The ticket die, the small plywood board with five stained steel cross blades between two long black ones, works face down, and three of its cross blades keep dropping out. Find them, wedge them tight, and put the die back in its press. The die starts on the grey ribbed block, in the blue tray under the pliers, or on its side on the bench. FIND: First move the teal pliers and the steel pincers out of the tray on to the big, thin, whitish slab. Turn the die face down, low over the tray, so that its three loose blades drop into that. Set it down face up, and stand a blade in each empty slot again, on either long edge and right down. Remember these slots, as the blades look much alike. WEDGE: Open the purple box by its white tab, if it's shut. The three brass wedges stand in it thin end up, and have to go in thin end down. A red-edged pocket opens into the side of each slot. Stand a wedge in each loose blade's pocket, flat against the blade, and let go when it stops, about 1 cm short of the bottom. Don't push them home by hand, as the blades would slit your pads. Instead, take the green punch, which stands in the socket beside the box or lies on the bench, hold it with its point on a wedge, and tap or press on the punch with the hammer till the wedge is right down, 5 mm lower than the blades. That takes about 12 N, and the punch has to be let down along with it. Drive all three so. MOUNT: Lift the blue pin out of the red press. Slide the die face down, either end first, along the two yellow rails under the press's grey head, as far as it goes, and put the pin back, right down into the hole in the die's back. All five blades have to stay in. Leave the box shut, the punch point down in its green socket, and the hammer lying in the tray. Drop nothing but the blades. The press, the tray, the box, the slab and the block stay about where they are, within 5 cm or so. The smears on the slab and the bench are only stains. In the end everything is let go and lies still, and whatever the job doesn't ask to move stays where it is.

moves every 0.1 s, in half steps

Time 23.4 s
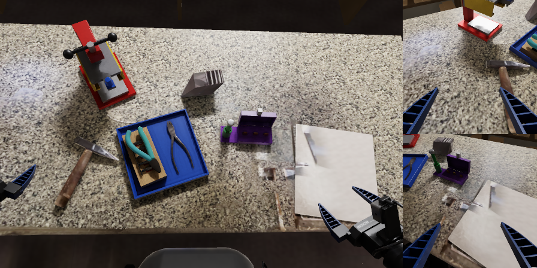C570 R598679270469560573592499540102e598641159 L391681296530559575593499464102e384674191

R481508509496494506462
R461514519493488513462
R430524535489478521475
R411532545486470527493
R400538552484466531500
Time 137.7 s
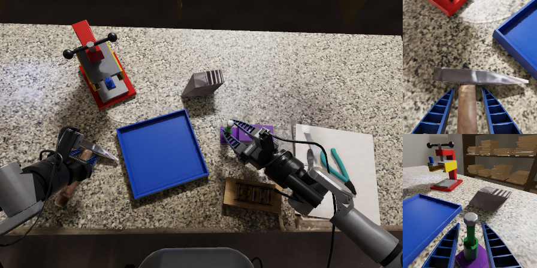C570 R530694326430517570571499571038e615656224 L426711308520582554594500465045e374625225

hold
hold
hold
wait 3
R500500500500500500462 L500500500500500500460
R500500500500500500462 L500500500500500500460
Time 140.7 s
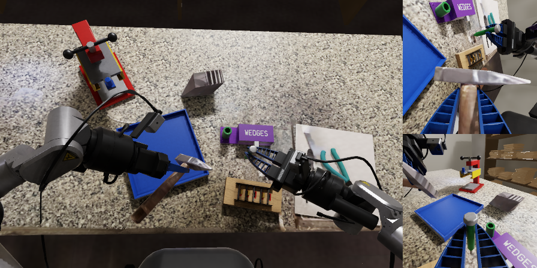C570 R542680300415515551552502586013e619625215 L502669285581558490554421471027e393646259

R535500437498478496490 L610444470476510470490e570550551
R536498439498476496490 L610444468476510470490e574550547
R536494439500472494490 L610442468476512468490
R536492439500472494490 L610442468476510470490
R532492446500474494490 L610444468476510470490
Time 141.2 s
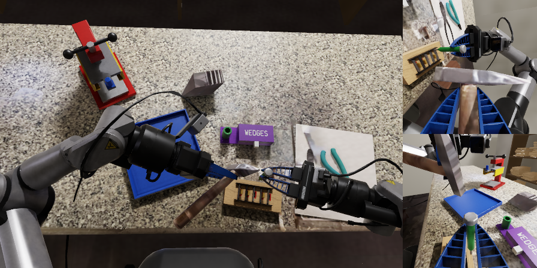C570 R550678284406518529530500595013e616615219 L530657277591532473529405487027e412658269

R528494448500476494490 L608442466474512470490
R525496458500480496490 L602450468476512472490
R521500462500482496490 L596452471478510474490
R512510479500490498490 L567486479483506481490
R507520491 L541518485489504487490
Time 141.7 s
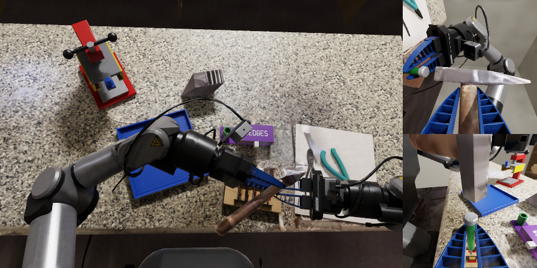C570 R554679275403521515515500599013e616615219 L552650270592507461509400502027e431667272

R504524500 L518538497494502494490
R500522504 L506538500
R498512506 L500530500
R498506506 L500524498
R500504502 L500508500
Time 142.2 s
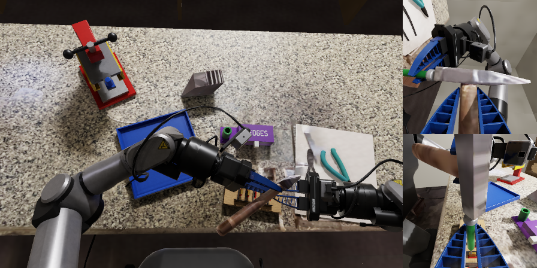C570 R554683275403521515515500599013e619624215 L553659270592505461508400504027e433674269

hold
L500492500
L500492500
L500492500
L500492500
L502492500
L502492500
L500492500
L500492500
L500492500
R500502502 L498494500
R498504502500500502490 L498496500
R496504502502500504490 L496500502
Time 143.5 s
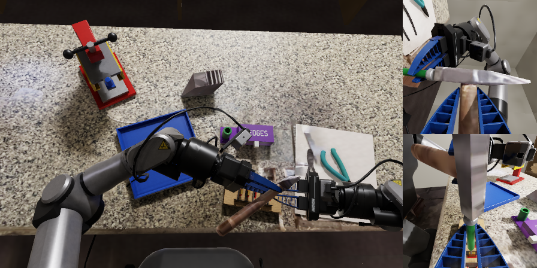C570 R554684275403520515515500599013e619626214 L553660270592505461507400504027e433674269

R496504502
R496504500500500504490 L498500502
R498506500 L498502502
R498506500 L498502502
R496502500 L498502500
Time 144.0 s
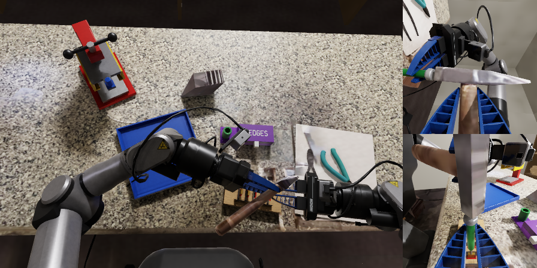C570 R554685275403518515516500599013e620630213 L553661270592505461507400504027e433675268

R498504500500498502490 L498502500
R498506500 L498502500
R498504502 L500502500
R498504500 L500504500
R500508500 L500506498
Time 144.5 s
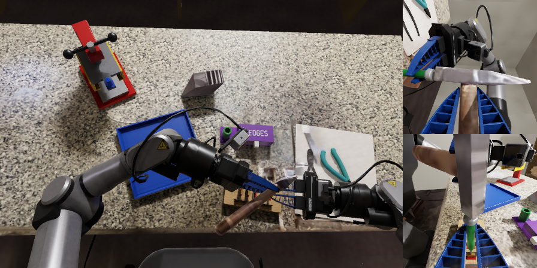C570 R554686276403517515515500599013e620633213 L552662270592505461507400504027e433675268

R500500500 L500500500
L500500500
hold
hold
hold
L500502500
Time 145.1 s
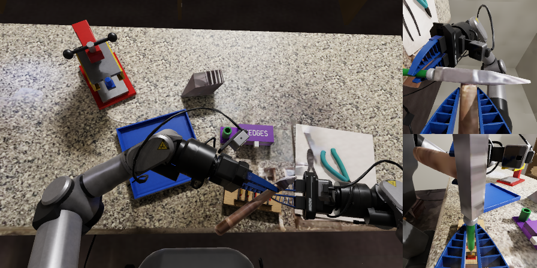C570 R554686276403517515515500599013e620633213 L552662270592505461507400504027e433676268

L500506500
L500506500
L500508498
L500510498
L500510500
